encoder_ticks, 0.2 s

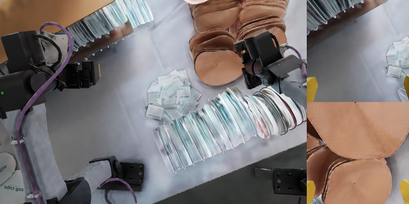R joints 28 100 66 -28 1 95, 370 -118 94, 44 21 -87, -81 -32 -48, 93. L joints 12 77 99 -84 7 11, 276 348 317, 47 -2 -88, -3 -100 1, 93. Camera 54 20 932, 21 18 -96, 4 -98 -17
2362,3180,2803,1730,2059,3133,93,2181,2928,3169,1095,2123,2177,93

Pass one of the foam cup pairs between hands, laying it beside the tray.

2360,3181,2802,1733,2059,3136,93,2181,2928,3169,1095,2123,2177,93
